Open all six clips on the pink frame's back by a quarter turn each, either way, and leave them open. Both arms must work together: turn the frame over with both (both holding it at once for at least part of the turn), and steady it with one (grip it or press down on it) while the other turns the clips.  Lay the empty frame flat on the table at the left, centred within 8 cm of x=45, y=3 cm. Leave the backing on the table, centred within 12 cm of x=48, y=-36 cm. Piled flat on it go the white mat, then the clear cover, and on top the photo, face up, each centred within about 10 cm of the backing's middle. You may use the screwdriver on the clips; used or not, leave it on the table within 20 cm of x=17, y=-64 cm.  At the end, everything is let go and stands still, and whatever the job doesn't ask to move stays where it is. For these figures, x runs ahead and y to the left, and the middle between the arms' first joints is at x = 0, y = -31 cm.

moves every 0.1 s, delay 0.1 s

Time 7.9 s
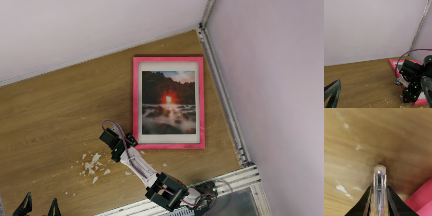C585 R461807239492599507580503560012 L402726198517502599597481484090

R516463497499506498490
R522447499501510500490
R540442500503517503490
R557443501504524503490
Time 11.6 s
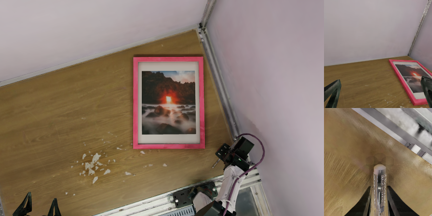C585 R577806229507599510577501436012 L402726198517502599597481484090

R501505497
R501503498
R502502499
R502501499
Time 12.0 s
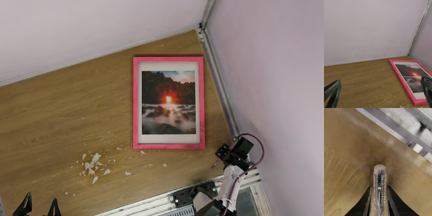C585 R577807228507599509577500436012 L402726198517502599597481484090

R502501499
R502501498
R501501498
R501501498
R501501498
R502501498
R501501498
R501501498
R501501499499501500536
R501501499499501500536
R502501499499501500531
R502501499
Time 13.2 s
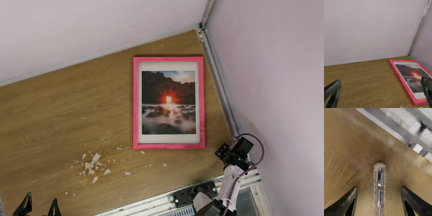C585 R577807228507599509577500436046 L402726198517502599597481484090

R502501499
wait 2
R493474501
R484447503498502500500
R465439519501498499500
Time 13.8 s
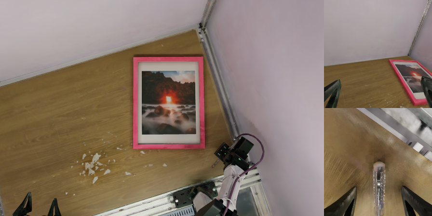C585 R576805227505600506577500436046 L402726198517502599597481484090

R451439535504494497500
R432464537503491499500
R425484534500491500500
R425492535500492499500
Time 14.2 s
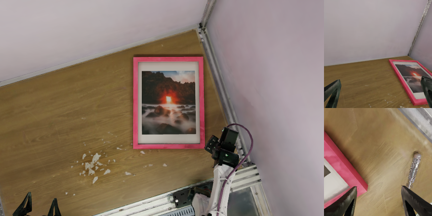C585 R554791241506599513588501452046 L402726198517502599597481484090

R427493540501492498500
R429492544503492498500
R430491545504492498500
R429491546505492498500
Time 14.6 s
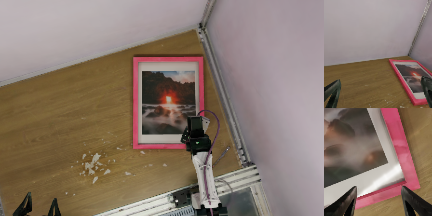C585 R530791252505599513595499468046 L402726198517502599597481484090

R428492547505491498500
R427492547505490498500
R427492546505489498500
R427492545505489498500
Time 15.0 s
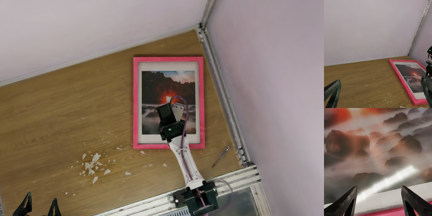C585 R505791267503598517599500483046 L402726198517502599597481484090

R427492545505488498500
R432499541504489498500
R438506536504490498500
R448516529502491498500
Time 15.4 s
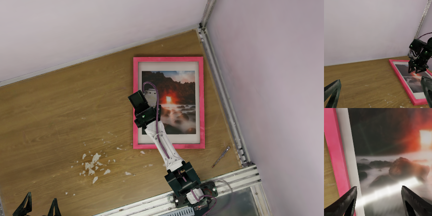C585 R483793281500598522600501496046 L402726198517502599597481484090

R453522525502492497500
R470514516502494497500
R484504508502496498500
R496494501501498498500
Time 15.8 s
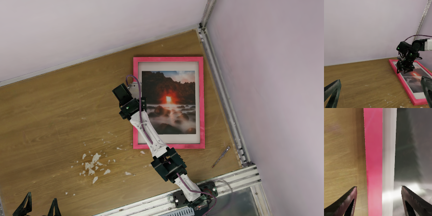C585 R474800285500598521600499501046 L402726198517502599597481484090

R499488503
R498488503
R499489503
R499490503
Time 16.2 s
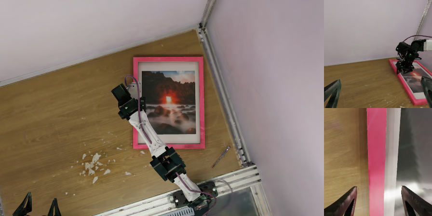C585 R473800285500598521600499501046 L402726198517502599597481484090

R499491503
R498490503
R498490504503500500500
R498490504503500500500
R498490504503500500500
R498491504
R498490504503500500500
R498491503
R498491503
R498491503
R498491503
R498491503
R498491503
R497491503
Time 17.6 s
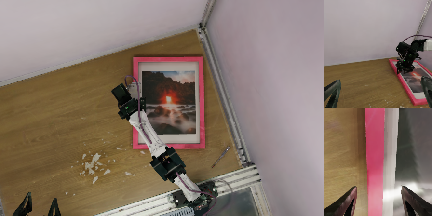C585 R474799285501598522600498501046 L402726198517502599597481484090

R497492502
R498493501
R498494500
R498495500
